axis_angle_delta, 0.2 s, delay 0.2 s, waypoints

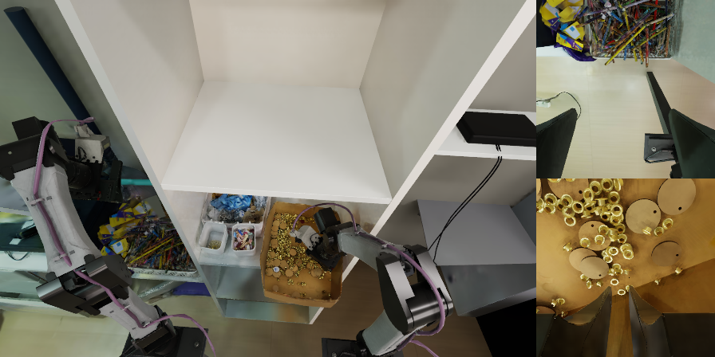R 257 -190 34, 11 14 -98, 85 -53 2, 16. L 273 447 351, 50 3 -86, 0 -100 -3, 87. Camera -93 0 899, 64 3 -77, 7 -100 2

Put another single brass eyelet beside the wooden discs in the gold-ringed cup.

right position: 0.0 0.1 -0.1; rotation: 0.90 0.28 -0.34 0.6; gripper: 1.6
left position: 0.0 0.0 0.0; rotation: 0.38 -0.92 -0.10 0.1
